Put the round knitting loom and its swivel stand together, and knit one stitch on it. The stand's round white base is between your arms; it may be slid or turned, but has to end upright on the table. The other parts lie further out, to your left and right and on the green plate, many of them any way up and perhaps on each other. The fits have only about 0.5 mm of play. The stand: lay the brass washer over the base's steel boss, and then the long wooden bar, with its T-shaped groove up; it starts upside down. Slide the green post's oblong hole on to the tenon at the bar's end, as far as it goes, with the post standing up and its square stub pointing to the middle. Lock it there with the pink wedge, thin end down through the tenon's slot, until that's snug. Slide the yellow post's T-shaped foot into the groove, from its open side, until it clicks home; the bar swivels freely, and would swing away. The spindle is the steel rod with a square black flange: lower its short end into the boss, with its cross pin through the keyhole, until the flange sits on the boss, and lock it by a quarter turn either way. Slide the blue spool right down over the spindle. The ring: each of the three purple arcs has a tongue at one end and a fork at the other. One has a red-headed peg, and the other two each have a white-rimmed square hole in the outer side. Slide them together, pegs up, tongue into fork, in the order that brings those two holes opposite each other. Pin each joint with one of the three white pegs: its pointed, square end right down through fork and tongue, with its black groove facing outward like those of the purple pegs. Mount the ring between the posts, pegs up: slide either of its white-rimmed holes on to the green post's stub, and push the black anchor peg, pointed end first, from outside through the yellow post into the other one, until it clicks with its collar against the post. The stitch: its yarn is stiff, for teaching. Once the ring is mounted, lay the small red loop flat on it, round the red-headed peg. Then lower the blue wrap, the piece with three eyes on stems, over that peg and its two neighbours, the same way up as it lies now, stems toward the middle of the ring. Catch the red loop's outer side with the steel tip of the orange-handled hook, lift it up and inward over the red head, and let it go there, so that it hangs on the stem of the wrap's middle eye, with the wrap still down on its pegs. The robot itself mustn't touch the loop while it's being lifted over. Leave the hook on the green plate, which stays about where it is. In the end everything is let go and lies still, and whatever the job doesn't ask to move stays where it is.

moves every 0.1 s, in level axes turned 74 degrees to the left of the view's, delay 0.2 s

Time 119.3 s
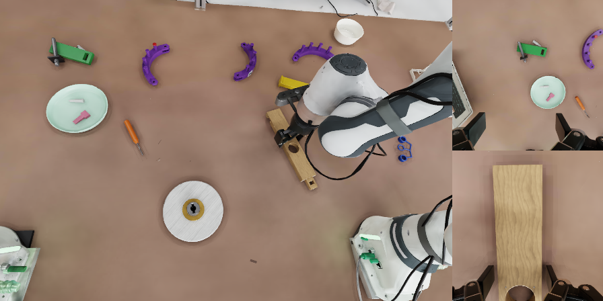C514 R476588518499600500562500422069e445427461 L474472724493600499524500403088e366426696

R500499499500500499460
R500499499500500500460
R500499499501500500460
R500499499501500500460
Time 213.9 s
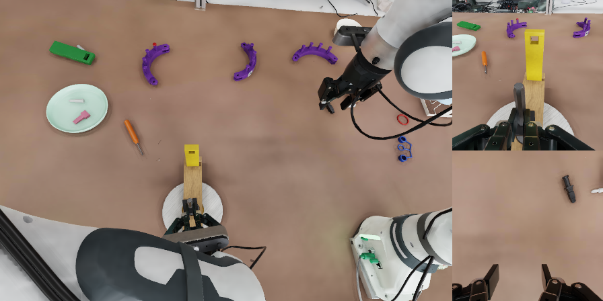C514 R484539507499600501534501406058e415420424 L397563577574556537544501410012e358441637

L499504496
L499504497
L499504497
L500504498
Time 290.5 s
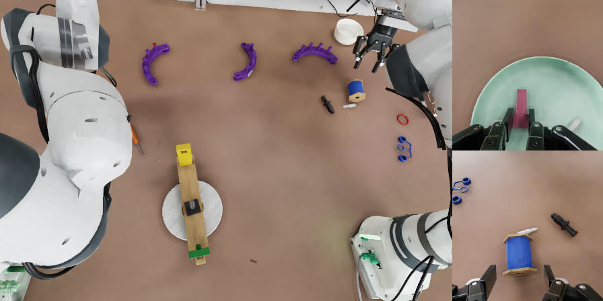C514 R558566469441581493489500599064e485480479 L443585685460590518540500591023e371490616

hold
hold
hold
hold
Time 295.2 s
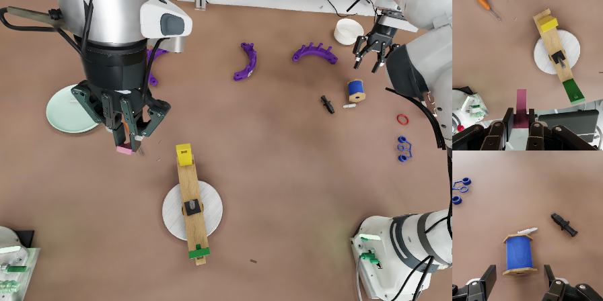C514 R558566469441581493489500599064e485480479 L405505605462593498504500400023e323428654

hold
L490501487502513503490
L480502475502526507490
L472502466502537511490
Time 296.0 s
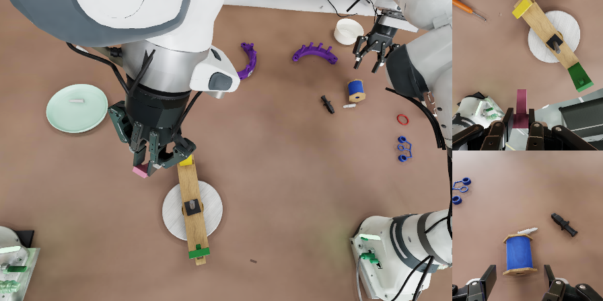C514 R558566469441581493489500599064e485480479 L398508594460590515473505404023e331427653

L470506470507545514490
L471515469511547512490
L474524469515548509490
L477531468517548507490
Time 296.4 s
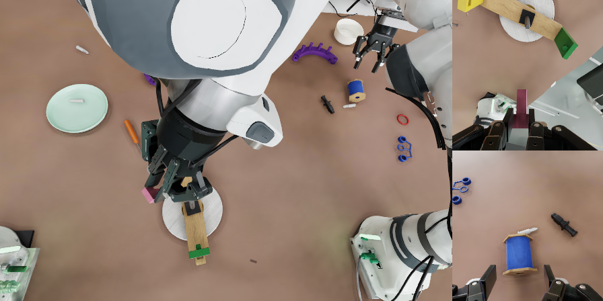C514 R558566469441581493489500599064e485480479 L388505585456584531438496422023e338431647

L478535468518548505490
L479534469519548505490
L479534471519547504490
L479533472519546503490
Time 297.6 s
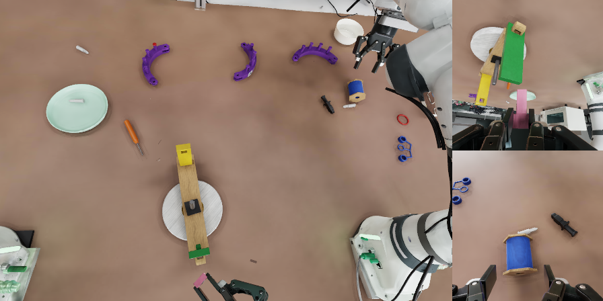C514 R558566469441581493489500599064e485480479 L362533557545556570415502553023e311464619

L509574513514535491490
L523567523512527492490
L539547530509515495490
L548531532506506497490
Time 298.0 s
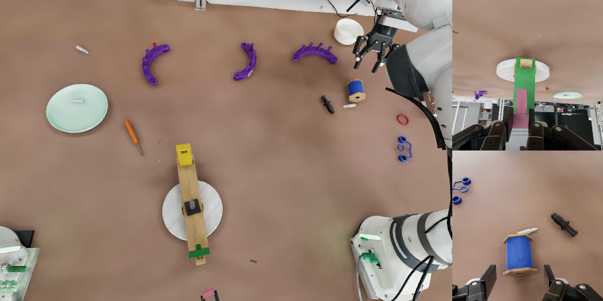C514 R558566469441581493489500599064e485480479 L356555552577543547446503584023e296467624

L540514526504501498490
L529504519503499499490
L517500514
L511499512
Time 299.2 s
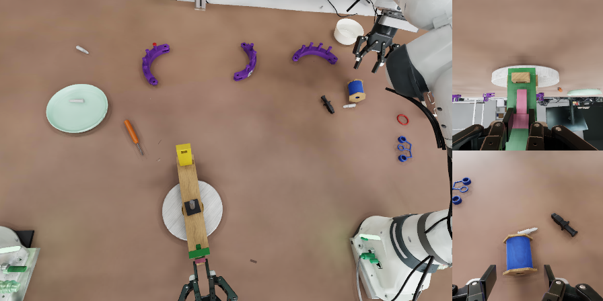C514 R558566469441581493489500599064e485480479 L369565561582538543454498589023e293468626

hold
hold
hold
hold
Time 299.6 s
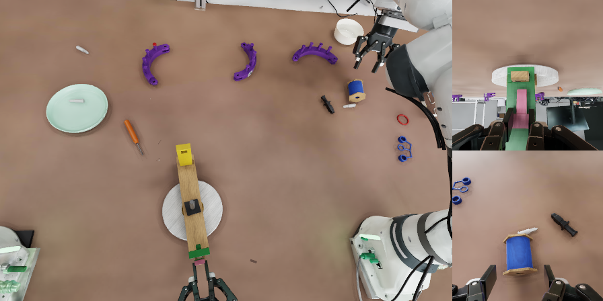C514 R558566469441581493489500599064e485480479 L368565561582538543455498589023e292467627

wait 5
L502501499
L502502499499499500490
L502504499
L502506499
L501507499
L500508499
L499508499
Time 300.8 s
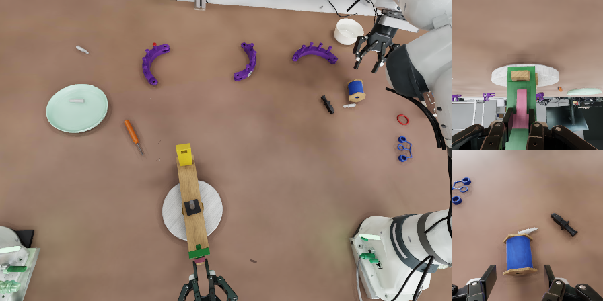C514 R558566469441581493489500599064e485480479 L369565561582538543454498589023e293467626

L499509499
L498509499
L498510499
L498511499
L498512499
L498513499
L499513499
L499513499
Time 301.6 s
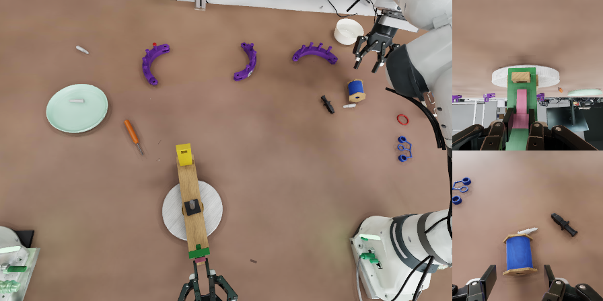C514 R558566469441581493489500599064e485480479 L369565561582538543455498589023e293467626

L498513499
L498513499
L498513499
L498513498
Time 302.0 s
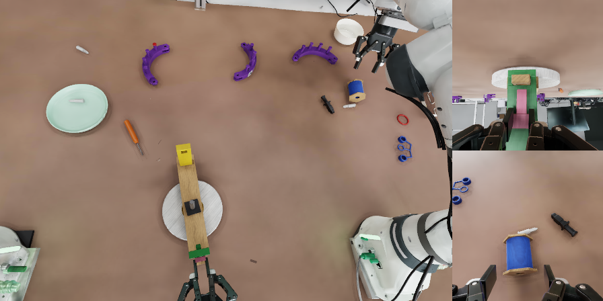C514 R558566469441581493489500599064e485480479 L369566561582538543455498589023e293468626

L498513498
L497514498
L497514498
L497514498
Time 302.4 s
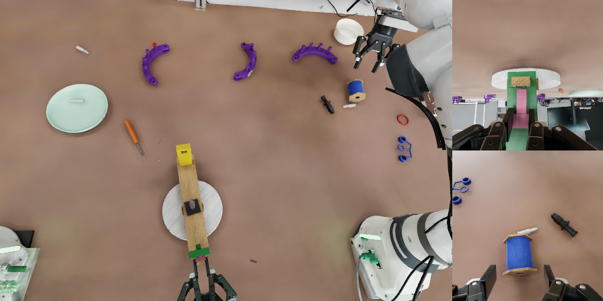C514 R558566469441581493489500599064e485480479 L369567561582538542455498589023e293468626

L497514498498498500490
L497513498498498500490
L497513498497498500490
L496513498497498500490
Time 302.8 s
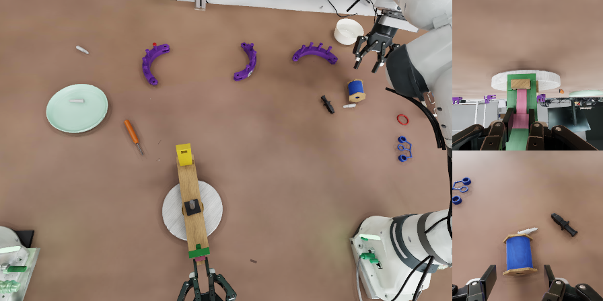C514 R558566469441581493489500599064e485480479 L370568561582538542455497589023e293469626

L496512498498498500490
L496512499498497499490
L496512499498497499490
L496510499498498499490
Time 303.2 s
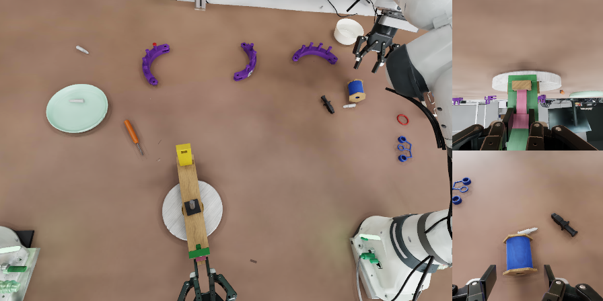C514 R558566469441581493489500599064e485480479 L370568561582538542456497590023e293469626

L497507498
L498504497
L498501498
L498499498
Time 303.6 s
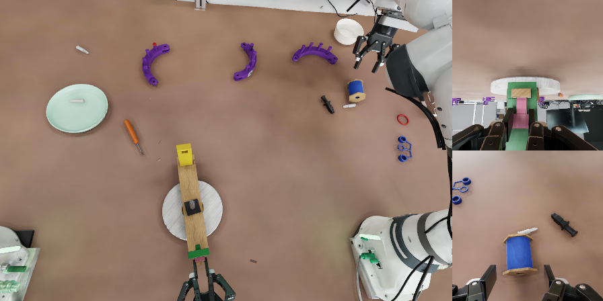C514 R558566469441581493489500599064e485480479 L369571561582538543454499589023e292471625

L498497499
L497497500
L497498500
L497498500
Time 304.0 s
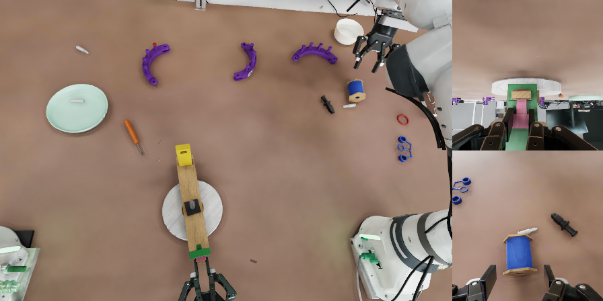C514 R558566469441581493489500599064e485480479 L369572561582538543454500589023e292472624

L497498500
L497498500
L497498500
L498498500
L498501500500500501490
L498505500500500502490
L498506500499500503490
L498507499497500503490
L498509499498500501490
L498510499498500499490
L498512499499500498490
L499513499501501497490
L499515499502501498490
L499516499503501500490
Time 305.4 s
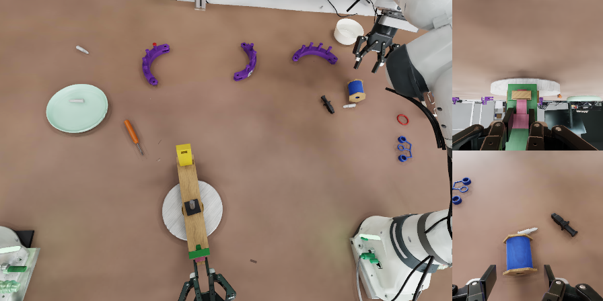C514 R558566469441581493489500599064e485480479 L369572561582538543453500588023e292472624

L499516499502501502490
L499517499501501505490
L499517499499500507490
L499518499498500509490
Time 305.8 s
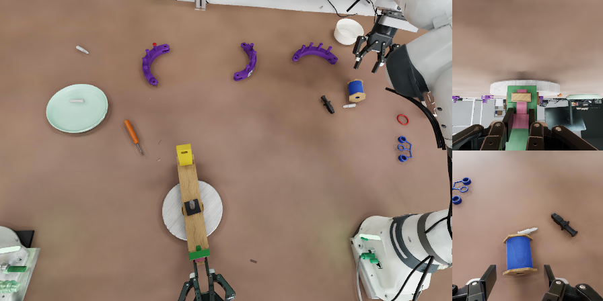C514 R558566469441581493489500599064e485480479 L369573561582536544453500588023e292474624

L499518498497501508490
L498516498496501506490
L498514499498502504490
L497513499499502502490
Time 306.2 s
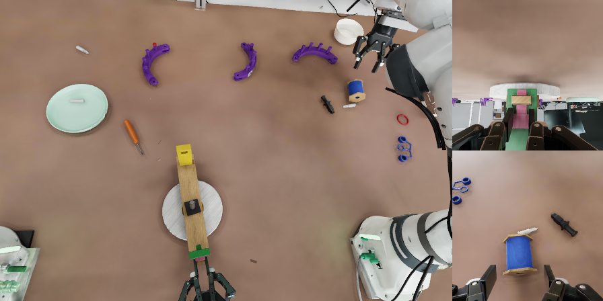C514 R558566469441581493489500599064e484480479 L369574561581538544452500588023e292474623

L497513499
L497513499500502503490
L497506499501502501490
L498500499501502500490
L498500499
L498500499
L498500499
L498500499
L498500499
L498500499
L498500499
L498500499
L498500499
L498500499
L498500499
L498500499
L498500499
L498500499
L498500499
L498500499
L498500499
R494509498500497496500 L498500499
R488518496501495492500 L498500499
R483526495502493488500 L498500499
R478528496503493487500e455484546 L498500499
R480520499503495490500e462489537 L498500499
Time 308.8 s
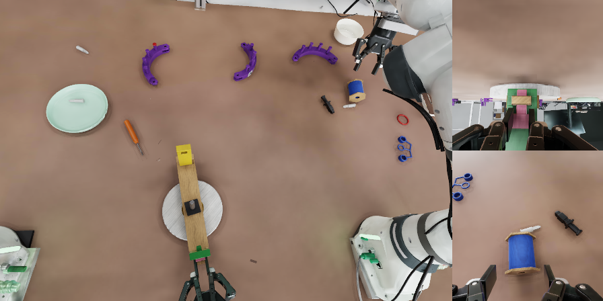C514 R558568468443582492487501599064e483479481 L369574561581538544452500588023e292474623

R482516497503496492500 L498500499
R488515496502497493500 L498500499
R493516496502498494500 L498500499
R495515497502499496500 L498500499
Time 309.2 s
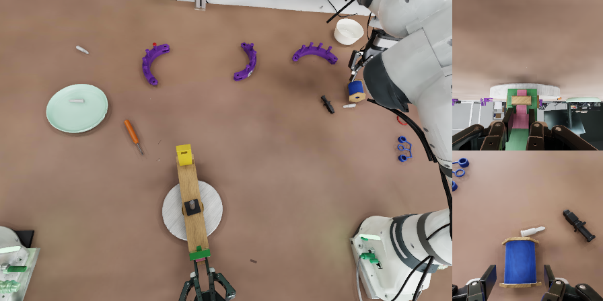C514 R551576467452587490481501598064e472477493 L369574561581538544452500588023e292474623

R497512499502499497500 L498500499
R498511500502499498500e495506507 L498500499
R499511502502498498500e495508507 L498500499
R499511500501498498500 L498500499
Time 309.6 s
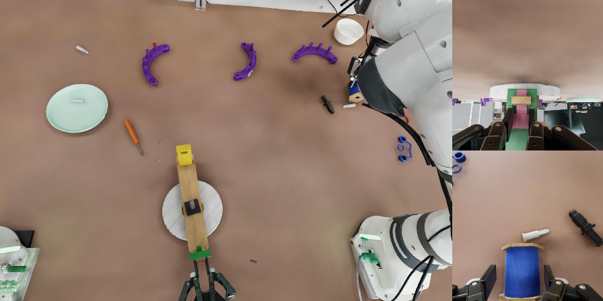C514 R549579465455589490481501598064e469476496 L369574561581538544452500588023e292474623

R499512498499498498500 L498500499
R501511497499498498500 L498500499
R503510497499497498500 L498500499
R504508497499497498500 L498500499
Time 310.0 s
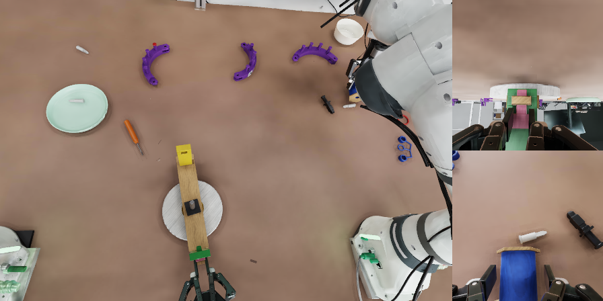C514 R547581466455589492481499598064e468477497 L369574561581538544452500588023e292474623

R505506498499498498500 L498500499
R505506498499498498500 L498500499
R505506498499498498500 L498500499
R504505498
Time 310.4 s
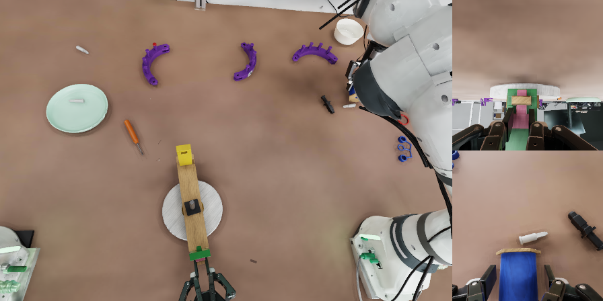C514 R547582466455589492481499598064e468478497 L369574561581538544452500588023e292474623

R503504498
R501502499
hold
hold
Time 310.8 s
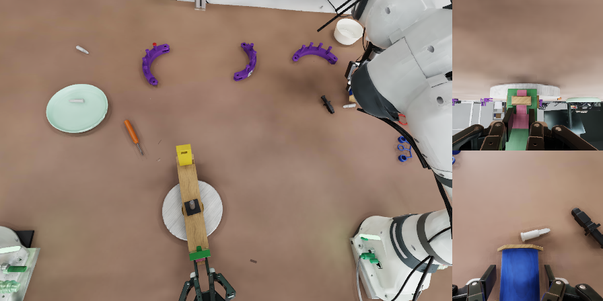C514 R548583466456589491480500598064e468479498 L369574561581538544452500588023e292474623

hold
hold
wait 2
R500500501501500500460
R500500501501500500460
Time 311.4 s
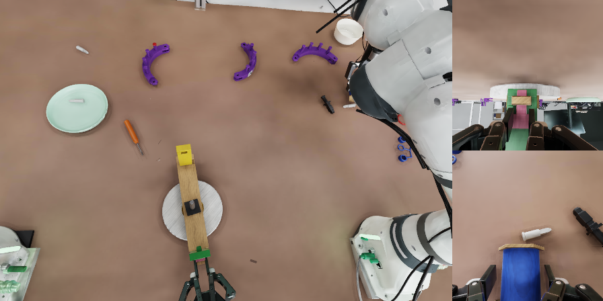C514 R548583465456589490479501598064e468479498 L369574561581538544452500588023e292474623

R500499501501500500460
R500499500500500500460
R500499500500500500460
R500499500500500500460
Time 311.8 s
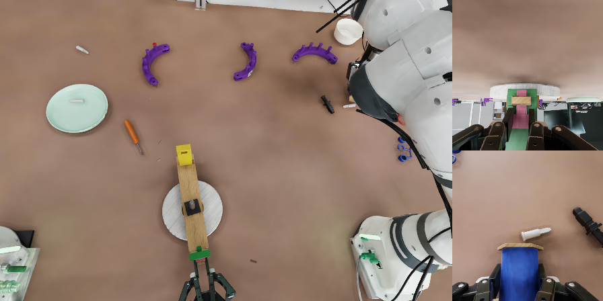C514 R548583466457590490479500598048e468479498 L369574561581538544452500588023e292474623

hold
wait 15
R499485500 L499500500501502500518
R499470500 L499500500501502500518
R483457513501494497490 L486493493501502500518
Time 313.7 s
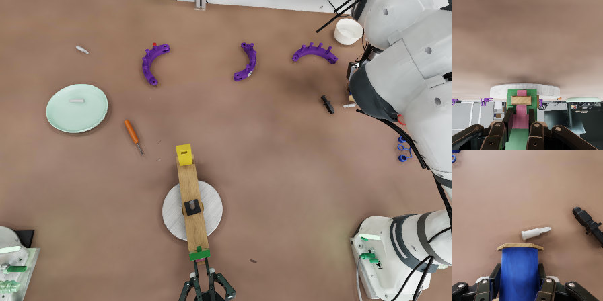C514 R548583466457590490479500598048e467478498 L369574561581538544452500588023e292474623

R465449529502487493490 L476485488501501499511
R444449544504479489490 L485464482501499500500
R430453553505474486490 L499446478501496501500
R422461554507470484490 L521430477500494503500
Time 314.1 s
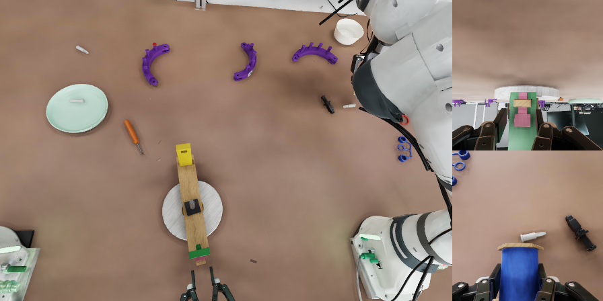C514 R547572469462592489472500596048e459472500 L363573558582539541455501589041e291474624

R420466551509469483490 L538419478499492506500
R422470548511468483490 L550415485498490508500
R426471548514467484490 L557416491497489510500
R430473552518466484490e389466450 L561420500496489511500
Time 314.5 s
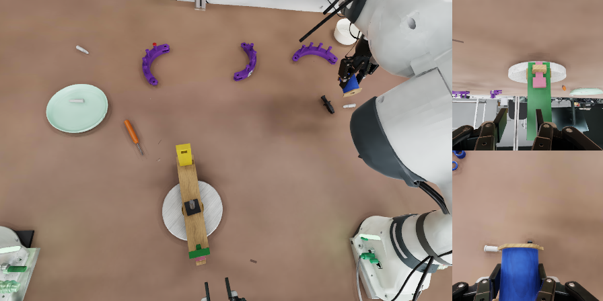C514 R530560485479597487448500585048e428459507 L362558549582539541454501589041e292472624

R434473555520465485490e398474440 L562424506496488511500
R435474558523465486490 L564429514495488512500
R435474560524464487490 L565433520495488512500
R436474561525464489490 L568439528494487512500
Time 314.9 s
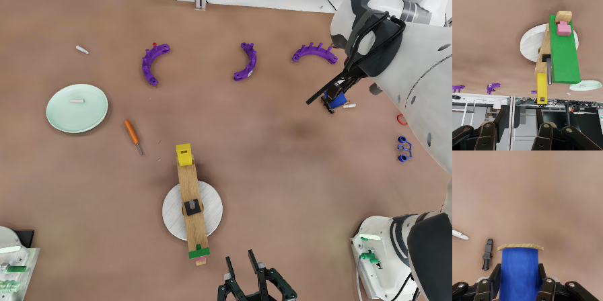C514 R506553499497600495421501561048e392450496 L378534545574549546447502585041e303461624

R436474562526464490490 L569443536493486513500
R437473563527464491490 L570448545492486514500
R437472564528463493490e458513450 L570452551491485514500
R436471565528463495490e465516463 L567459560490485514500
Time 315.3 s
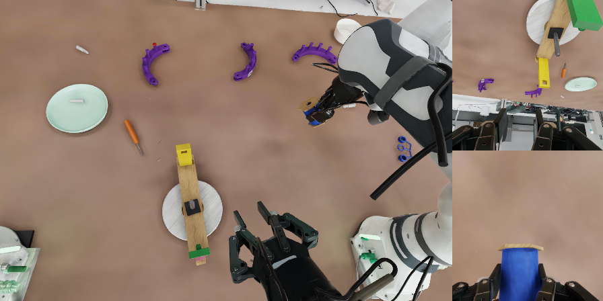C514 R480549517502598522403496523048e369446473 L399512550562562549437502577041e315450627

R436470565528463497490 L564466567489485514500
R435469565528463499490 L560476575488485515500
R432469567528463501490e488511496 L556483580487485515500
R429470568528463505490e498506508 L551492584486486515500
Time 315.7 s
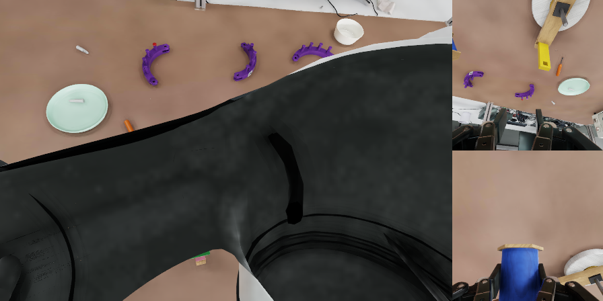C514 R458547533488589544401495484048e362446460 L419498563547573549426502567041e326441633

R428473568527464507490 L547499587485487514500
R430475570525464509490 L540508590484487514500
R429476573524464511490 L534514592483487514500
R428476576523465515490e553476543 L524520589484489512500
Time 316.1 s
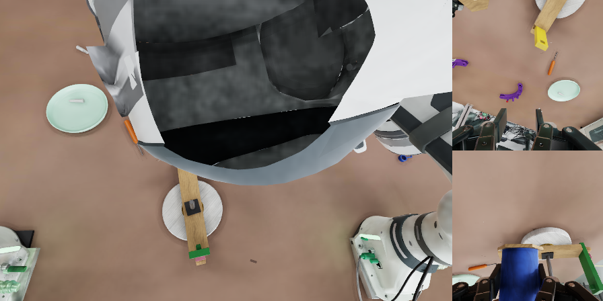C514 R435545547463576554415496448048e362446460 L435491586531584545416502555041e335431646

R451473563519476513490e545480535 L513523568488492509500
R452471562518477515490 L506531563486493509500
R470472548515485510490 L500530542489495507500
R463476548514483511490 L500533553488494507500
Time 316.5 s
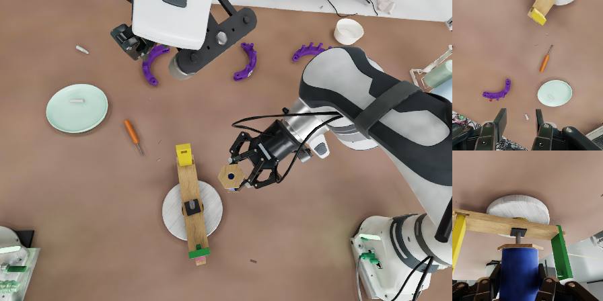C514 R414546560438563548436496423048e370443469 L445491610519591537410501544041e347423669

R458479548513482512490 L500533566486492507500
R461486544511484511490 L497538580486490506500
R471492539510488508490 L493542586485489505500
R486492530508494505490 L485549582484490504500
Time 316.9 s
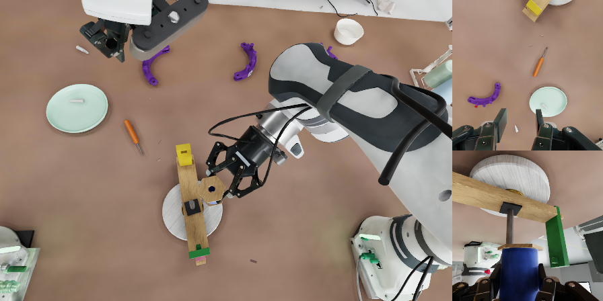C514 R402545569424551541451497413048e379441477 L446499625510596528407499536041e359424695

R495489522506497503490e509503511 L478554576483491502500e485547614
R500487518505499502490e506501506 L469559566484492500500e474551605
R501486516505499502490 L463562559485493499500
R501486516505499502490 L459560547487494498500
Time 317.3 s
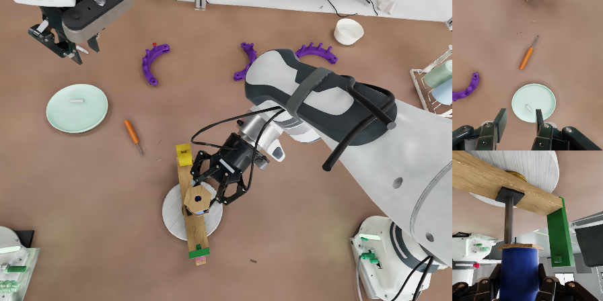C514 R396546573419547537458498409048e382443482 L446510649501598518404496526041e360430720

R501486515505499502490 L458557538489495497500
R501488513504500501490 L461551528492496497500
R500492509 L465547522494497496500
R499496504 L476533512496499496500
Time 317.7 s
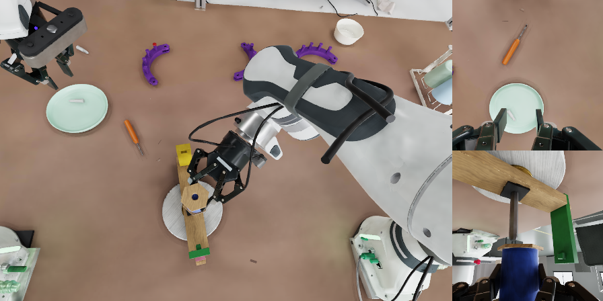C514 R396544576419545537458500409048e383443483 L435529668496600505402496518041e349443743

L485520504497500496500
L492509500499500496500
L497505499500500495500
L498504500501500495500
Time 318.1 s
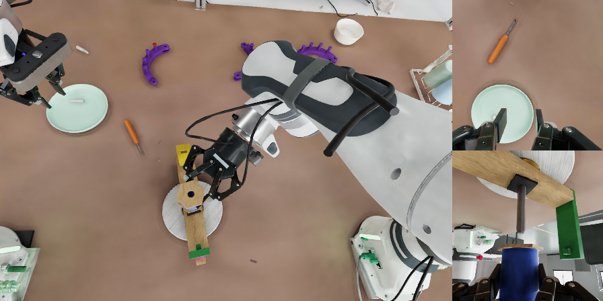C514 R397543578419544538458501409048e383443484 L429538672496600500401496516041e342448750

L498504500501500496500
L496504500500500497500
L496502500
L498500501
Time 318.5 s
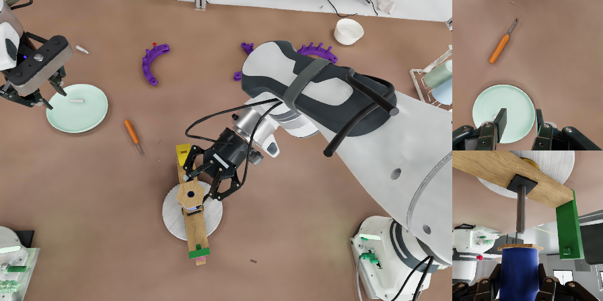C514 R397543577419544538458501409048e383443484 L429539672498600501401498516041e342449750

L499498502
L500498502
hold
hold
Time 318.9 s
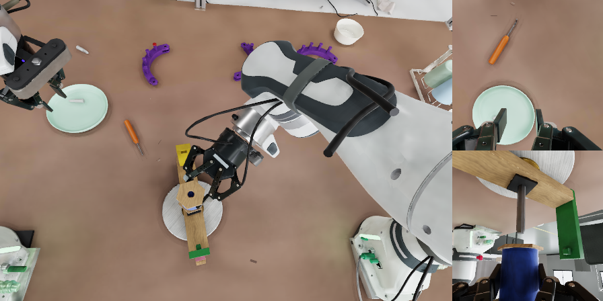C514 R397543577419544538458501409048e383443484 L428540672499600500401500516041e341451752

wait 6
R502500501
R502501501
R502503501
R502506501
R502507501
R501508501
R501509501
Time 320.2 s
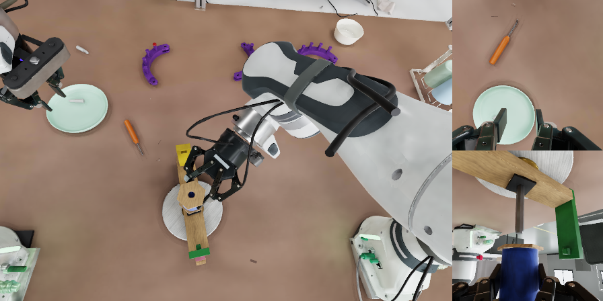C514 R396543577419544538458501409048e383443483 L428539672500600499401500516041e340451752

R501510501
R502511502
R503511502
R504512502
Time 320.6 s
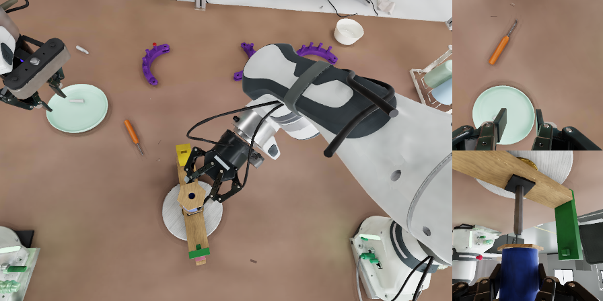C514 R396543577418543539458501409048e383443483 L428539672500600499401500516041e340451752

R504512502
R504512502
R504513502
R504513502 L502499500
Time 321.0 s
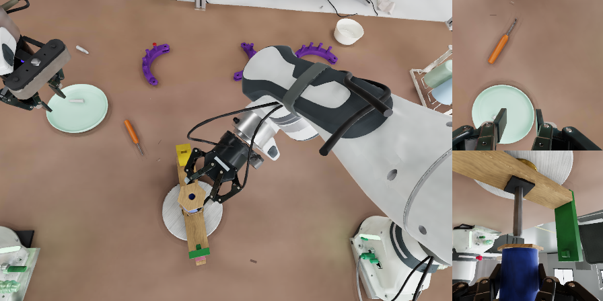C514 R396544577418543539458501409048e383443484 L428540672500600500401499516041e340450752

R504514503
R504514503
R505515502
R505515502
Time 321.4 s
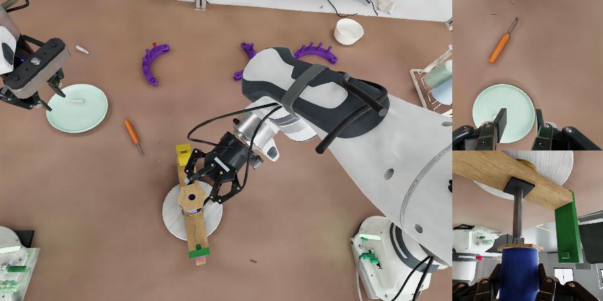C514 R396545577418542539458501409048e384443484 L428539672500600500401500516041e340450752

R505516502
R505516502
R505516502
R505516502
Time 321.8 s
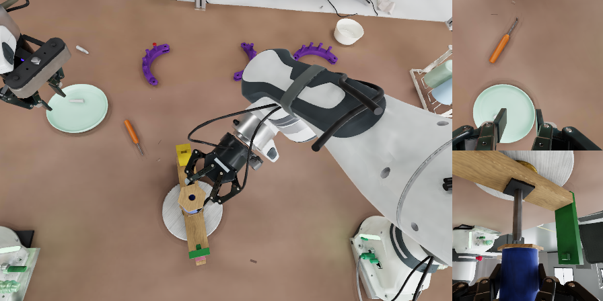C514 R395545577418542539458501409048e384444485 L428539672500600500401500516041e341450752

R505515503
R505515503
R506514502
R506514502
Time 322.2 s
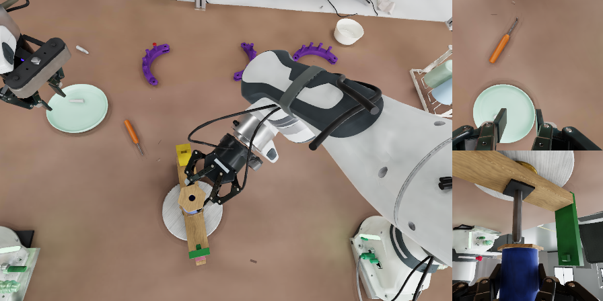C514 R395546577418542539457501410048e384444485 L428539672500600500401500516041e341450752

R505513502
R503509503
R502508502
R501508501
